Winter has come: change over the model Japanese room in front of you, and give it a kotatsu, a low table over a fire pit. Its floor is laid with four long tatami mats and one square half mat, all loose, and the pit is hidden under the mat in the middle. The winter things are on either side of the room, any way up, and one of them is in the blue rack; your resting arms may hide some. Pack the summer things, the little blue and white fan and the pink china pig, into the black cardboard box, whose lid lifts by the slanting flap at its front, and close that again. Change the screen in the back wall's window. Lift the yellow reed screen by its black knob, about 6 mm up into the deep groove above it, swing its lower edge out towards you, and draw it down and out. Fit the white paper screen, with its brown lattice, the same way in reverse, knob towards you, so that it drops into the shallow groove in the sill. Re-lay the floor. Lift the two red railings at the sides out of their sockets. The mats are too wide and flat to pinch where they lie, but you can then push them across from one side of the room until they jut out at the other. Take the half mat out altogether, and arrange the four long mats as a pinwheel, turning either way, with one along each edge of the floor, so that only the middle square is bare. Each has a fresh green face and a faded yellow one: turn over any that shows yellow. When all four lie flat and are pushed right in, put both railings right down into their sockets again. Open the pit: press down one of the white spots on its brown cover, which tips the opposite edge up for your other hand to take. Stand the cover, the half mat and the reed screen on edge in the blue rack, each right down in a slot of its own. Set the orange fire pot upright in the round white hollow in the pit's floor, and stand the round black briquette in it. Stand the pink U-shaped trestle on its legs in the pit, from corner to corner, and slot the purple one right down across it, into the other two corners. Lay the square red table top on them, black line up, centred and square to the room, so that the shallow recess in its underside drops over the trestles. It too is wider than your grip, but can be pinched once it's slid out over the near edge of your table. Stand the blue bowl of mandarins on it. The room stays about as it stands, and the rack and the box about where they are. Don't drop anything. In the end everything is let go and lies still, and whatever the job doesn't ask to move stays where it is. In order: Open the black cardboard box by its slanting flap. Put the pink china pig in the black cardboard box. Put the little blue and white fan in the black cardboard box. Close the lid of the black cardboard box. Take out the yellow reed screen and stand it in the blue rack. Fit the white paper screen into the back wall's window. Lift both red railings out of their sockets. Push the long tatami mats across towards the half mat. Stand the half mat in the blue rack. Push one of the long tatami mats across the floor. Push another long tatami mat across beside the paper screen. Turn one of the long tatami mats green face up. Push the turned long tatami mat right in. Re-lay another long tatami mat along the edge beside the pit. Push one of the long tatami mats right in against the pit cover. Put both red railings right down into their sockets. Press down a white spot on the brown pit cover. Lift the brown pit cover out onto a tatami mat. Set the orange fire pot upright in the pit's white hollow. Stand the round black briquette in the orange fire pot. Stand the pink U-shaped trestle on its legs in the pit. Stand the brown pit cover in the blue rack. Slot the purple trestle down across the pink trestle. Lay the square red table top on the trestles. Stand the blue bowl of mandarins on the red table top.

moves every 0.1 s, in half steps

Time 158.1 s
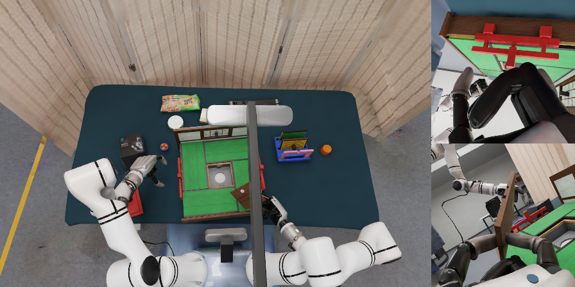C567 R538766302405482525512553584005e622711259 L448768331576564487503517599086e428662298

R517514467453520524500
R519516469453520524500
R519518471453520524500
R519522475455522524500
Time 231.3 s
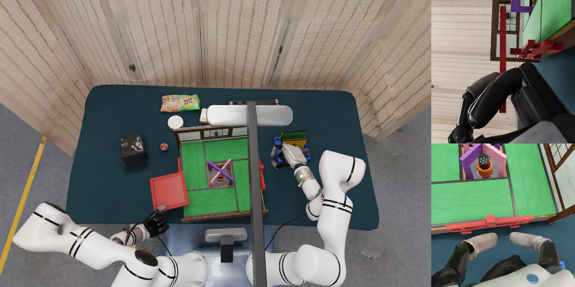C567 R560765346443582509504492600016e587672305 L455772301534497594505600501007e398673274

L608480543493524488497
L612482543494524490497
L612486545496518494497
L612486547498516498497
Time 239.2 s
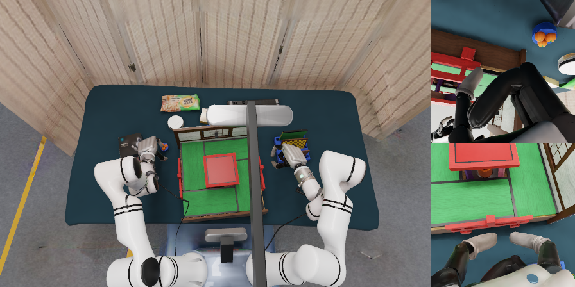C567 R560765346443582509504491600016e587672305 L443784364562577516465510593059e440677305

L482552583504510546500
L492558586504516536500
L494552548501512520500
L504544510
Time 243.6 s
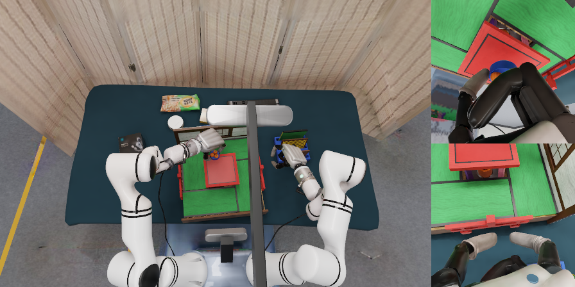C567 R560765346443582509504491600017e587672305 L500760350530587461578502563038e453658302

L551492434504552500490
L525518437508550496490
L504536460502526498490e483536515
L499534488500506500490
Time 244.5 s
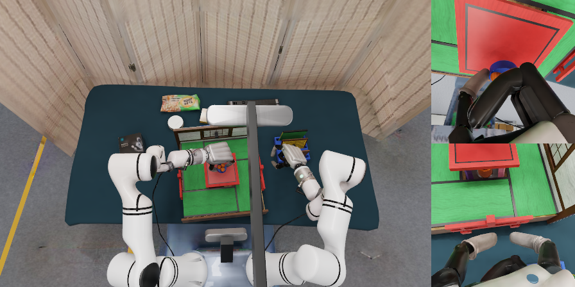C567 R560765346443582509504491600017e587672305 L507765338517589457593500536038e452664304

L498524504504500498490
L498528500
L500528498
L502516500
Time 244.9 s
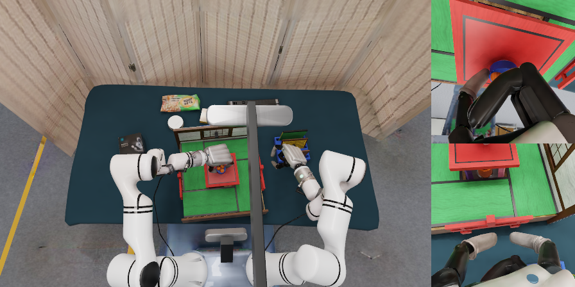C567 R560765346443582509504491600017e587672305 L507769338517589458593499536038e451668305

L500504500
hold
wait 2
L500500500502500500522
L500498500502500500522
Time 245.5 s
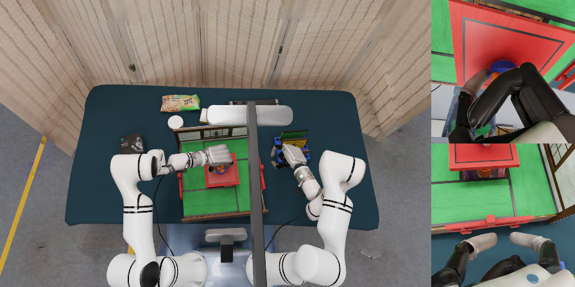C567 R560765346443582509504491600017e587672305 L507770338517590459593498535042e451668305

L502498500498500498517
L500500500500500500506
hold
L500500498
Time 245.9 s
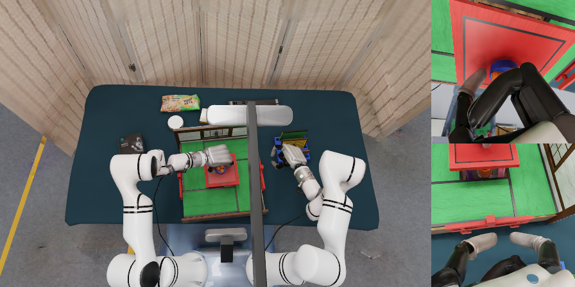C567 R560765346443582509504491600017e587672305 L507770338517589459593498536048e451668305

L502486502
L500474500
L476454497500492492500
L452440494501486484500
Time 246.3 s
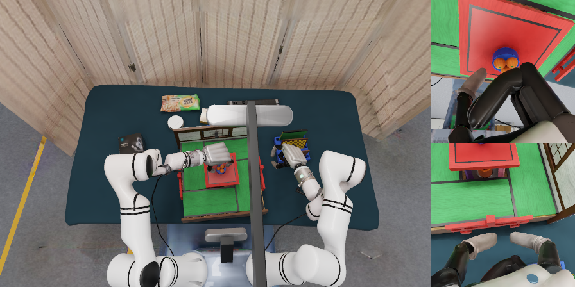C567 R560765346443582509504491600017e587672305 L505763337523589459592494538048e446665303

L414448494499474472500
L388462489500466464500
L370484486496460462500
L373490484498460460500
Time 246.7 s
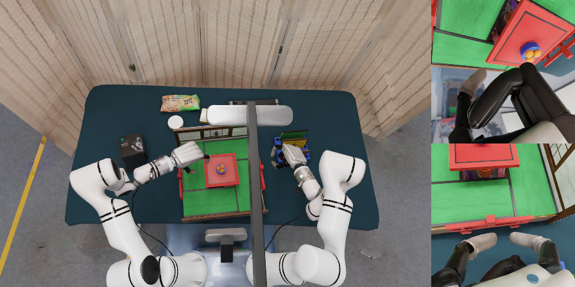C567 R560765346443582509504491600017e587672305 L483755335553578468576472559048e426669298

L371500484498460460500
L373508482498462458500
L387516483500466464500
L401518484499468468500
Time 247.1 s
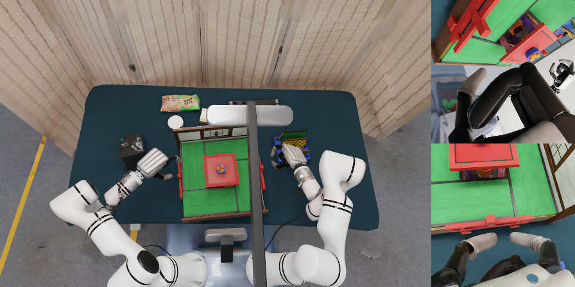C567 R560765346443582509504491600017e587672305 L459756333579559484548455575048e408686289

L432514489499478476500
L456512494501486488500
L482504497502494494500
L494502500
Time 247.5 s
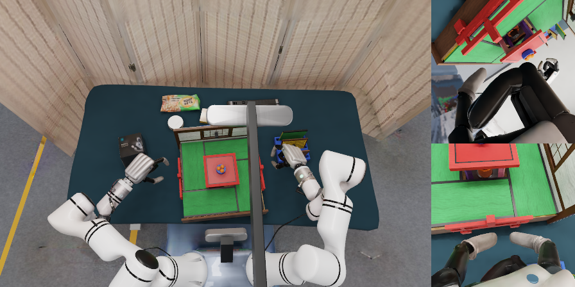C567 R560765346443582509504491600017e587672305 L451758331585552492537451579048e404694283

hold
hold
hold
hold
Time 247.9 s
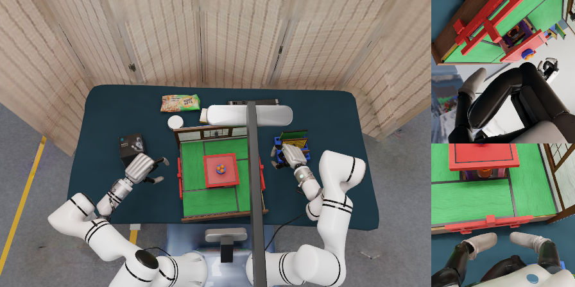C567 R560765346443582509504491600017e587672305 L451758331585551492537451579048e404695283

hold
hold
hold
hold
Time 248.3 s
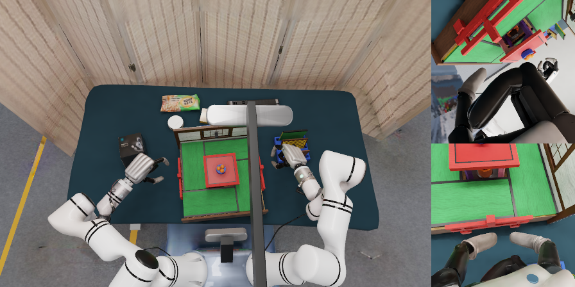C567 R560765346443582509504491600017e587672305 L451758332585551492537451579048e404695283

hold
hold
hold
hold
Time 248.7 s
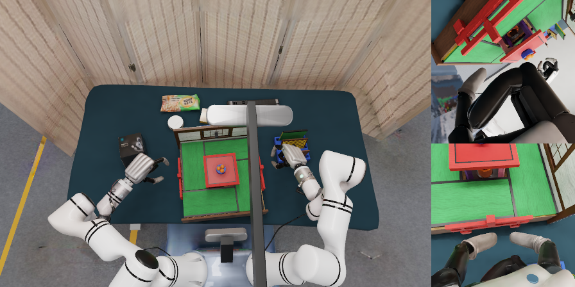C567 R560765346443582509504491600017e587672305 L451758332585551492537451579048e404695283

done
